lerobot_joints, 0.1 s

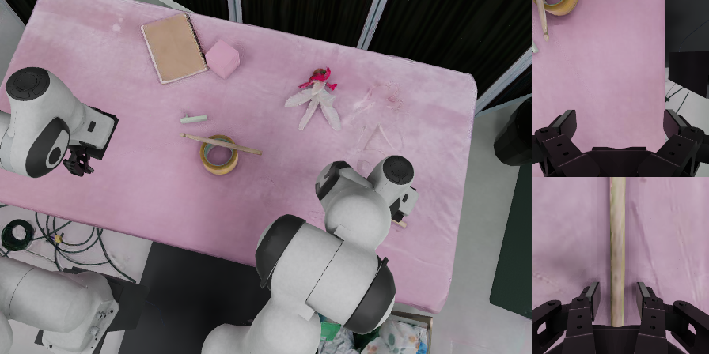R joints -8 21 -9 -138 9 158 33, 466 -408 21, -1 0 -100, -98 22 1, 36. L joints -1 -40 1 -153 -1 112 46, 331 246 301, -2 -2 -100, -100 1 1, 85. Camera 103 -225 1355, 26 8 -96, 29 -96 0
{"right_j1.pos": -8.3, "right_j2.pos": 20.9, "right_j3.pos": -9.5, "right_j4.pos": -137.9, "right_j5.pos": 8.5, "right_j6.pos": 157.9, "right_j7.pos": 33.0, "right_grip.pos": 43, "left_j1.pos": -1.1, "left_j2.pos": -39.8, "left_j3.pos": 0.5, "left_j4.pos": -152.8, "left_j5.pos": -0.6, "left_j6.pos": 112.2, "left_j7.pos": 45.6, "left_grip.pos": 100}

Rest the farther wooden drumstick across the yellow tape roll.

{"right_j1.pos": -8.8, "right_j2.pos": 21.1, "right_j3.pos": -9.0, "right_j4.pos": -138.1, "right_j5.pos": 9.2, "right_j6.pos": 158.6, "right_j7.pos": 32.2, "right_grip.pos": 0, "left_j1.pos": -1.1, "left_j2.pos": -39.8, "left_j3.pos": 0.5, "left_j4.pos": -152.8, "left_j5.pos": -0.6, "left_j6.pos": 112.2, "left_j7.pos": 45.6, "left_grip.pos": 100}
